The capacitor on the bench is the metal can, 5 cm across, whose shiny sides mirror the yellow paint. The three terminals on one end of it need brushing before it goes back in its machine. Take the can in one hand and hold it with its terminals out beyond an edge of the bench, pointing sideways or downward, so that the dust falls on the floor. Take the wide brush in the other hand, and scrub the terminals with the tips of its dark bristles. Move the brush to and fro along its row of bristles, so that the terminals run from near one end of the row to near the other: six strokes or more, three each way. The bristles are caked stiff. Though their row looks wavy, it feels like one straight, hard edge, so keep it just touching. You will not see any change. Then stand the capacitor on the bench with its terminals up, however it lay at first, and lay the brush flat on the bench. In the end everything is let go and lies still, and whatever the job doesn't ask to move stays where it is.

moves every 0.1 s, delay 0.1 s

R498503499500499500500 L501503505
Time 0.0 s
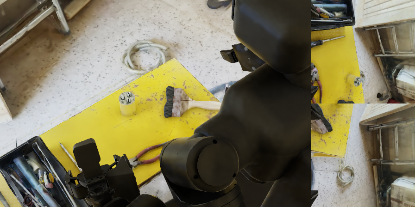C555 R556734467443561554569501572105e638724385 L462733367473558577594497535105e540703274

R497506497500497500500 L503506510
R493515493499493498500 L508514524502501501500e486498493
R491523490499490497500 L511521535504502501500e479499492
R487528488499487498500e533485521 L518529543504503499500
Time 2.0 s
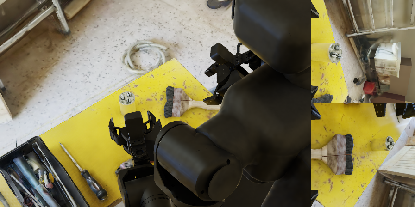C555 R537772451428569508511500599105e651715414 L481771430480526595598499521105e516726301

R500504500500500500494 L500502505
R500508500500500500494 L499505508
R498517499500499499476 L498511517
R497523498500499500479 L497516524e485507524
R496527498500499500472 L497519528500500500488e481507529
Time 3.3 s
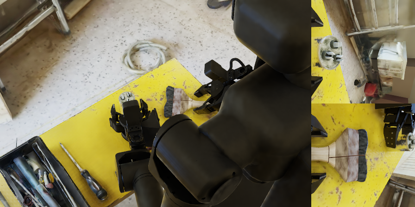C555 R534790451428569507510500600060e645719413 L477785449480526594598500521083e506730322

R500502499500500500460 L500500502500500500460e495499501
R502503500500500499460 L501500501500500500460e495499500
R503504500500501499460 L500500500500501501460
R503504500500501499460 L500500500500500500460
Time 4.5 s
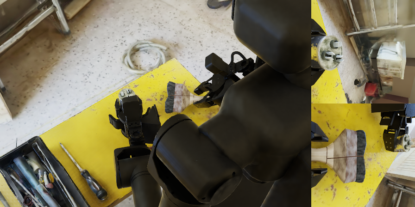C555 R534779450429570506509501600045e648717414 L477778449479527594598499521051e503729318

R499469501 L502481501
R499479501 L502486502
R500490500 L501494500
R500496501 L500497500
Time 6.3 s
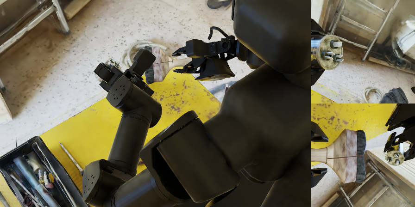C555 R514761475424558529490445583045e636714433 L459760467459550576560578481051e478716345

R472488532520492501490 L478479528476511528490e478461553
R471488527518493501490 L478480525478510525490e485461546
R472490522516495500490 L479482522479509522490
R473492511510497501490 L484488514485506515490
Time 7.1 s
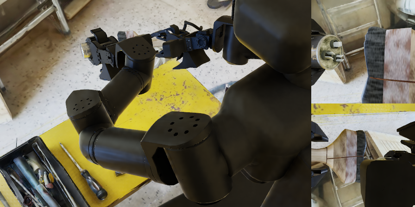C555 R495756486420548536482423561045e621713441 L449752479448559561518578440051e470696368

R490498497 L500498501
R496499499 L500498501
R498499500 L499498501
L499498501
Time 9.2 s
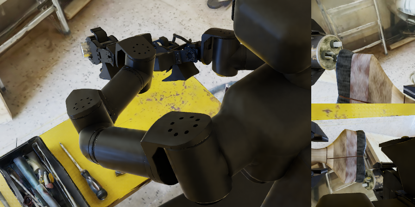C555 R488761478419547536482423561045e614716438 L449751479448559561518578440051e470696369

R498487510
R495471522
R493460531
R492453536
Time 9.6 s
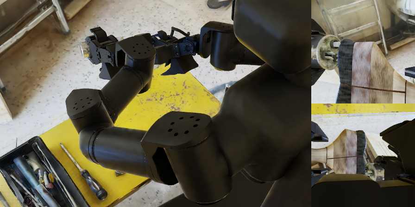C555 R486754485420548535481424562045e612714441 L449751479447559562518578440051e470696369

R491453536
R492463527
R493472519
R498493503
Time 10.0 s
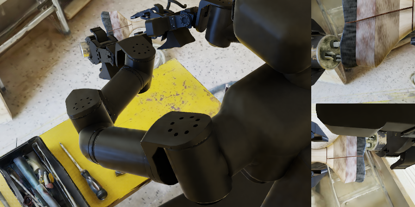C555 R484740496420548536482423561045e610710446 L449751479448559562518578440051e470696369

R502507493
R505527478
R507539468
R507545461
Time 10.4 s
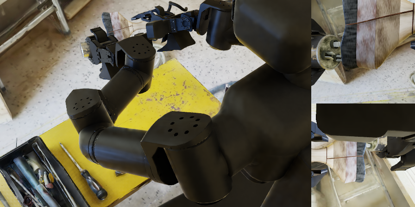C555 R486747491420546538483422560045e611712444 L449751479448559561518578440051e470696369

R506544461
R505534469
R504525477
R500504494
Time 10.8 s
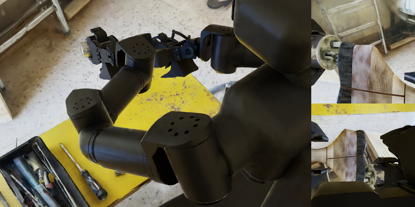C555 R488761479420547537483422561045e613716439 L449751479448559561518578440051e470696369

R498490506
R495472521
R493459531
R491452536
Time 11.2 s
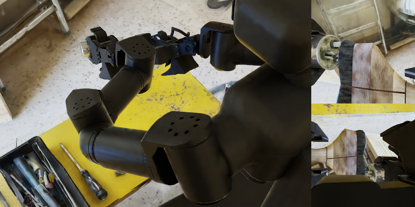C555 R487754485420549535481424562045e612714441 L449751479448559562518578440051e470696369

R490452535
R491463527
R493472519
R498493503
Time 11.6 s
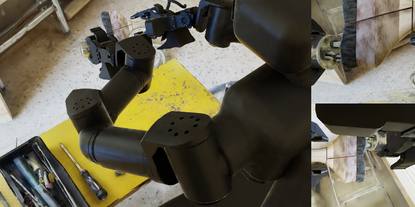C555 R484740496420548536482423561045e610710446 L449751479448559562518578440051e470696369

R502507492
R506526478
R508539468
R507546461
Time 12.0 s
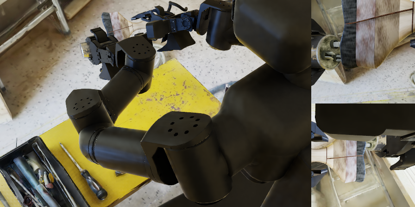C555 R486747491420546538483422560045e611712444 L449751479448559561518578440051e470696369

R506545461
R504534469
R503525477
R500504494
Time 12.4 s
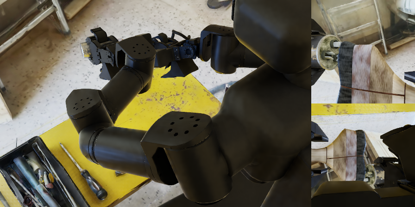C555 R488761480420547537483422561045e613716439 L449751479448559561518578440051e470696369

R498490505
R495472520
R493459531
R491452536
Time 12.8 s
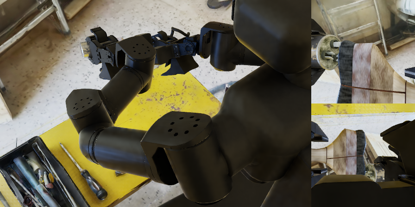C555 R487754485420549535481424562045e612714441 L449751479448559562518578440051e470696369

R490452535
R491462527
R493471520
R498493503
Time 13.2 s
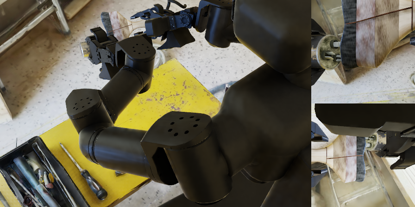C555 R484740496420548536482423561045e610710446 L449751479448559562518578440051e470696369

R502508492
R506527477
R507539467
R507545462
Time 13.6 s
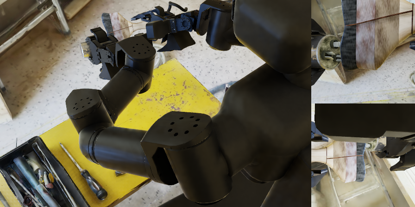C555 R486747491420546538483422560045e611712444 L449751479448559561518578440051e470696369

R506544461
R505534469
R503525477
R500505494
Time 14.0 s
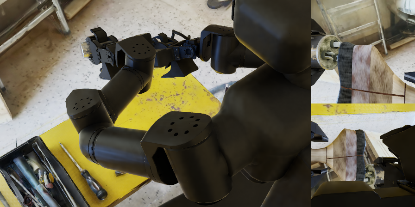C555 R488760480420547537483422561045e613716438 L449751479448559561518578440051e470696369

R498490506
R495472520
R493459531
R491452536
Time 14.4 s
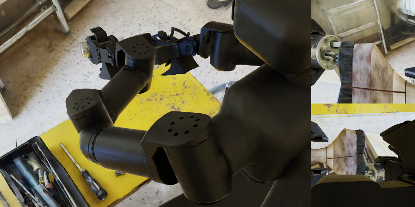C555 R487754485420548535481424562045e612714441 L449751479448559562518578440051e470696369

R490452535
R491463527
R493472519
R498493503
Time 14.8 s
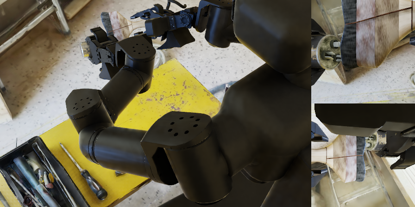C555 R484740496420548536482423561045e610710446 L449751479448559562518578440051e470696369

R502507492
R506527477
R507539468
R507546462
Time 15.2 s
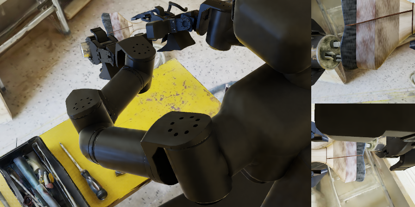C555 R486747491420546538483422560045e611712443 L449751479448559561518578440051e470696369

R506544461
R505534469
R504525477
R501511489
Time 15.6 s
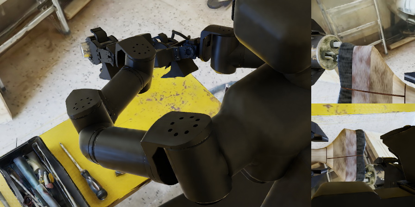C555 R488760480420547537483422561045e613717438 L449751479448559561518578440051e470696369

R500504494
R499500498
R499499498
R499499498
R499500498
R499500498
R499499498
R499499498
R499499498
R499499498
R499499498
R499499498
R502500499
R505500501
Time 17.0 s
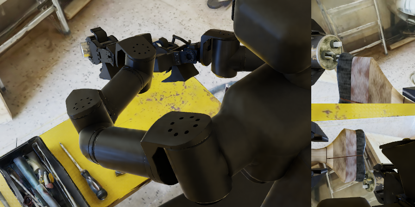C555 R488762478420547536482423561045e615717437 L449751479448559561518578440051e470696368

R513501504499501500490 L501501499502499499490
R521503507498502500490 L502502497504498498490
R529508502492504500490 L507509489510495490490
R532511495487506500490 L511513483516492484490
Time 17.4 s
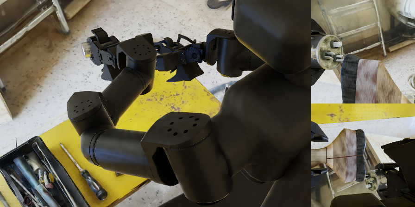C555 R494762478420548535484426566045e620718435 L451752478449556565524582448051e472701364

R534515485480510499490 L515520474522489477490
R535518478474512499490 L520523472527488472490
R534518473472513501490 L520526468526488469490
R535519473472514501490 L520525467526489468490
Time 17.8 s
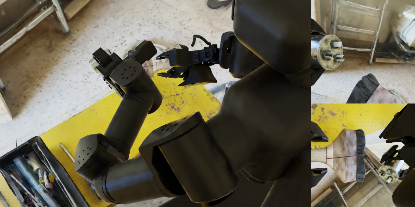C555 R507768470424559528496453588045e628720428 L460760468459548578560578484051e479716345

R534519472472513500490 L518523467525490467490
R534519473472513500490 L517525466524491466490
R530520478476511500490 L516524467522492466490
R526523481480509500490 L517527467520494465490
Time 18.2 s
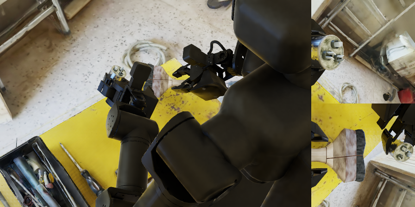C555 R519775458427567516513490599045e634723417 L469768457470535589591539515051e492726326

R517525489488506499490 L514528472516495470490e532508477
R511526494494504499490 L511530476512496476490e528506489
R505522498497502499490 L507527485507498485490
R503519499 L502526491503499493490
